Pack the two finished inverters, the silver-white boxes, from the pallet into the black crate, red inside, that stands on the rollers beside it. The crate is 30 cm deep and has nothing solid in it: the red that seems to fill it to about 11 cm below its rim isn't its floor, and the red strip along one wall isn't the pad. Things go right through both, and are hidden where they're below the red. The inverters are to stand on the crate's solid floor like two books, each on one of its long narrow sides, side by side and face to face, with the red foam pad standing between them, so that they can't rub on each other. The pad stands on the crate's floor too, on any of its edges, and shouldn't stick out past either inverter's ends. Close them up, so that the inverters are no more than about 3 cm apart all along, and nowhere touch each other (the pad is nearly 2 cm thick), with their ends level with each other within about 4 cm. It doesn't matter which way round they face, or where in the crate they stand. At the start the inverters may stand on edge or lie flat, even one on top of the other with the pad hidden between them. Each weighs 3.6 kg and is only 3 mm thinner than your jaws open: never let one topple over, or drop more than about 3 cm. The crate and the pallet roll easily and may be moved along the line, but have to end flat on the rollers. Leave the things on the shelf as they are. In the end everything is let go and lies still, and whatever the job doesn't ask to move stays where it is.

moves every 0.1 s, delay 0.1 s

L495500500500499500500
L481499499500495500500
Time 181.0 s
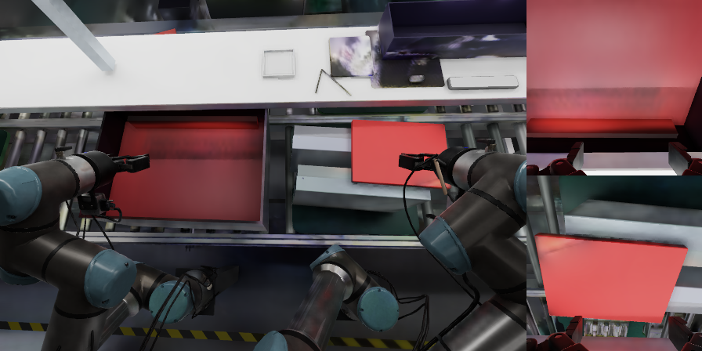C573 R587651306502588548400501501087 L405648310502586551400500503087

L460498496500488500500
L435497491500481500500
L412496484500474500500
L392495473500469500500
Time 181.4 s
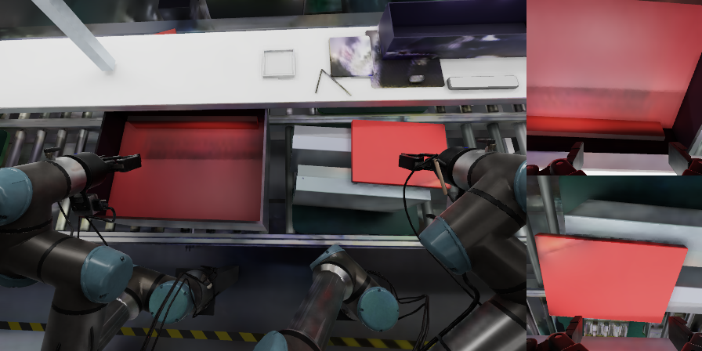C573 R587651306502588548400501501087 L397648309498586551400500495087

L379495461500465500500
L404495466500472500500
L402495456500471500500
L404495447500470500500
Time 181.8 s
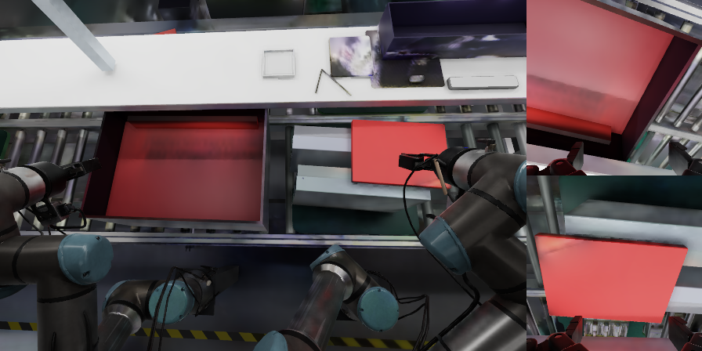C573 R587651306502588548400501501087 L368647301483586548406500467087

L403495438500469500500
L407496433500469500500
L421496436501473500500
L441497449501479501500
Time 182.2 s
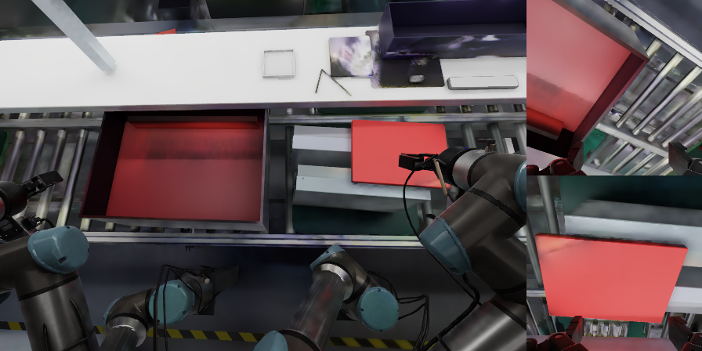C573 R587651306502588548400501501087 L345646287472586542417500444087

L462497465501486501500
L478498479500492501500
L488499489500496500500
L494499495
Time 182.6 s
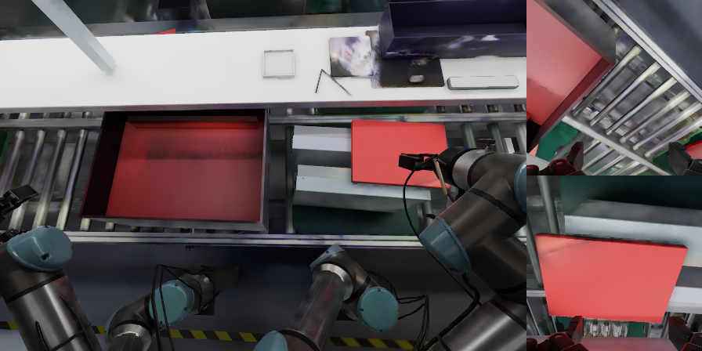C573 R587651306502588548400501501087 L336646279467586539424500435087

L497499498
hold
hold
hold
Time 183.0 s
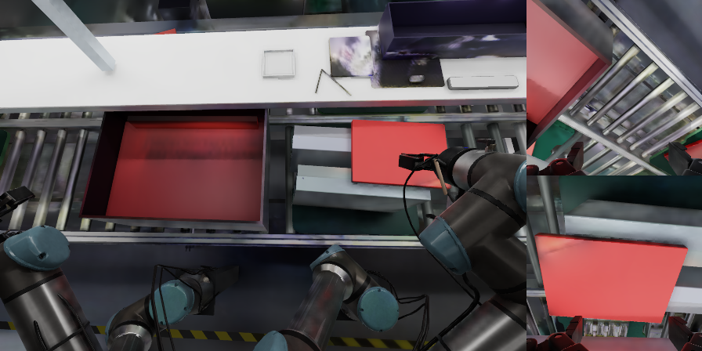C573 R587651306502588548400501501087 L336646278467586539424500435087

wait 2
R500501500500501501500
R502505499499504504500
R504512497497508509500
R506519494495514515500
R508527492493521522500
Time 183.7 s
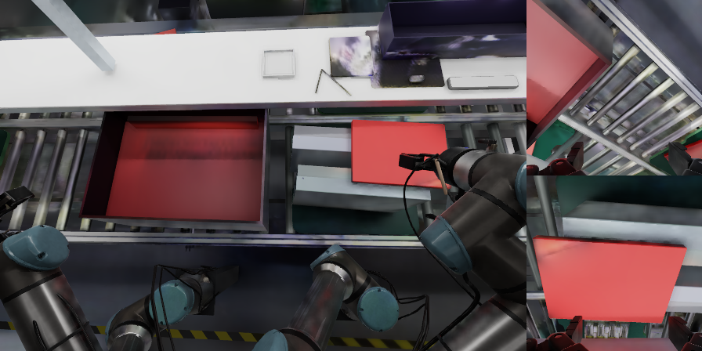C573 R587652306501588547400498504087 L336646279467586539424500435087

R510533489491527528500
R511538487490534534500
R512540485488540540500
R511541483486546545500
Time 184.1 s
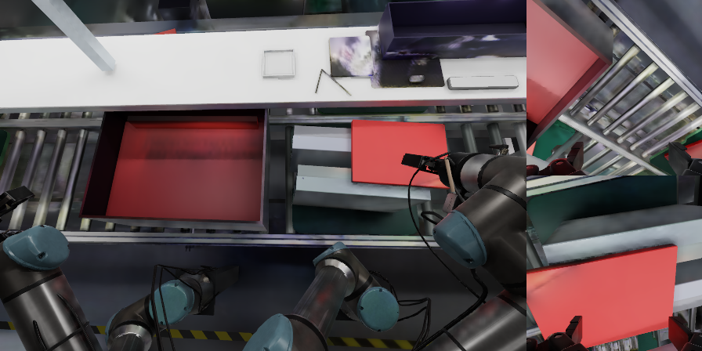C573 R590661303489590542408475529087 L336646279467586539424500435087

R511539483485551550500
R511536483483556554500
R511531484482560558500
R512524485481563562500
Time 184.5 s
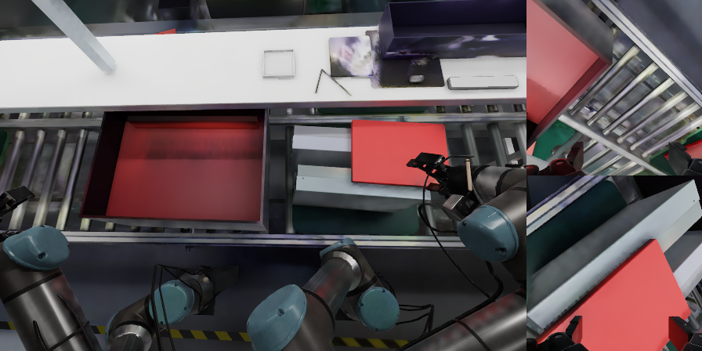C573 R592670299469586540446449567087 L336646279467586539424500435087

R515517487480565565500
R518510490479566568500
R523502492479566571500
R529496494480565573500
